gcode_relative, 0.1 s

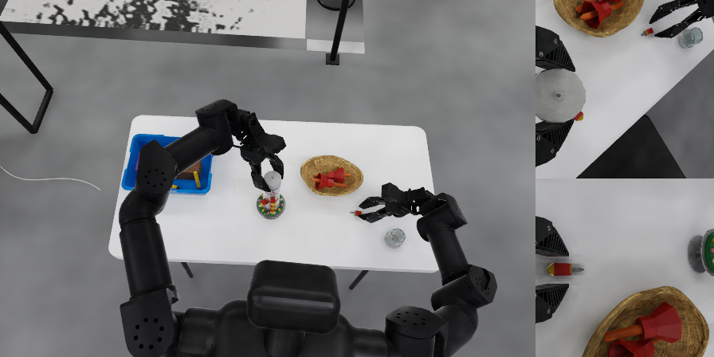R 493 -287 33, 5 58 -81, 100 -9 0, 33. L 484 50 229, -28 -40 -87, -82 57 1, 56. Camera -26 35 1298, 44 3 -90, 9 -100 1

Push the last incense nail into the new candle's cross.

T1 G91 G1 X0.3 Y1.7 Z-2.2 A0.0 B0.0 C0.0 S34.3
T2 G91 G1 X0.2 Y-0.6 Z-2.0 A-0.1 B-0.3 C-0.1 S42.7
